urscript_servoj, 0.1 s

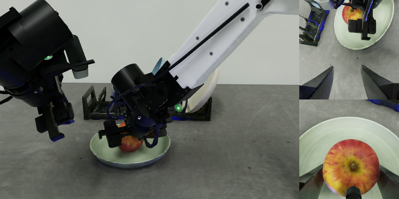R joints 55 108 59 1 20 20, 323 43 37, 63 30 -71, 44 -90 1, 67. L joints -62 54 43 -45 -35 18, 200 145 158, 70 -14 -70, -68 -41 -60, 38. Camera -227 -31 345, 93 5 -35, 5 -100 0
servoj([0.9540, 1.8927, 1.0371, 0.0175, 0.3562, 0.3553]) # right
rq_move(61) # right
servoj([-1.0860, 0.9470, 0.7504, -0.7869, -0.6055, 0.3064]) # left
rq_move(146) # left

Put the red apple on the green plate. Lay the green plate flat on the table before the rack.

servoj([0.9505, 1.8914, 1.0340, 0.0177, 0.3449, 0.3508]) # right
rq_move(0) # right
rq_move(145) # left
